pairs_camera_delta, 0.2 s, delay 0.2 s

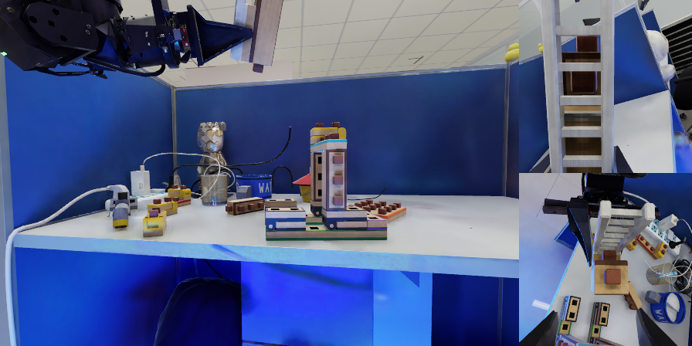R 60 -272 268, -70 65 29, -15 -54 83, 49. L -24 -185 317, 98 -16 9, 16 45 -88, 31. Camera 124, -1 -100 -4

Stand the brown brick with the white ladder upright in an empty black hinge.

R: position x=+0 y=+0 z=+0 rotation rx=-0.1 ry=-0.1 rz=+0.1 grip=+1 | L: position x=+5 y=-5 z=-11 rotation rx=+5.2 ry=+1.5 rz=-1.3 grip=-14
